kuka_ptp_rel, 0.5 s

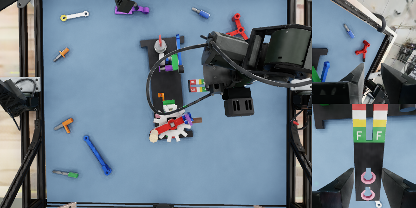R joints -15 93 78 -70 -11 -17, 46 -161 154, -17 12 -98, 98 7 -16, 34. L joints 37 116 106 -38 20 -86, 281 -5 223, 10 -72 -68, 40 -60 69, 21. Camera 4 2 697, -2 3 -100, 0 -100 -3

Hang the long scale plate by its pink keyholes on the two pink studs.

R: PTP_REL {A1 -24.65, A2 16.70, A3 20.05, A4 0.16, A5 -24.86, A6 24.79}
R: GRIP(0.0)
L: GRIP(21.7)
